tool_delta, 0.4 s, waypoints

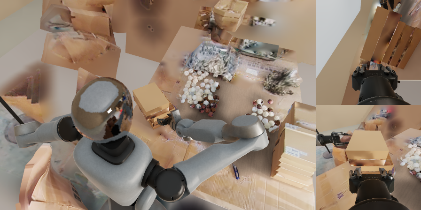R 26 1099 784, -37 61 70, 88 0 47, 71. L -192 1097 942, 81 2 59, 19 94 -29, 42. Camera 1273, 0 78 62, 100 0 0

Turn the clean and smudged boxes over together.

R499502494500500500499 L522505497500505513520
